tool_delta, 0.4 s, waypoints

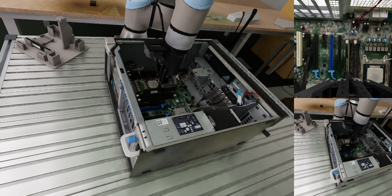R 128 378 402, 1 100 0, -32 0 95, 2. Camera 470, 15 73 67, 98 -20 0

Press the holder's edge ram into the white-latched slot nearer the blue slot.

R499500518500500500498
